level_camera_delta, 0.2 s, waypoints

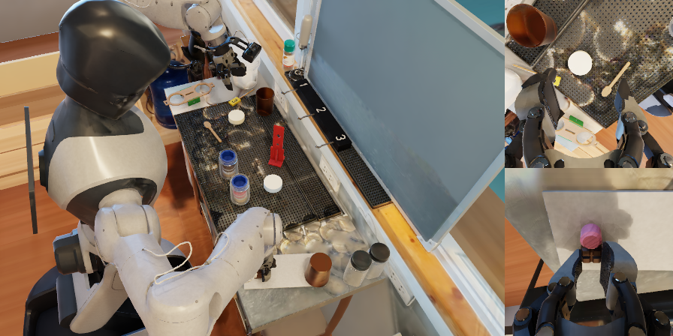R 16 1063 462, 0 100 0, 100 0 6, 20. L -59 869 1058, 34 93 -15, -40 0 -92, 60. Camera 1082, 0 78 62, 100 0 0

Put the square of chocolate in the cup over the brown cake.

R499486499500500500480 L500500500500500500501
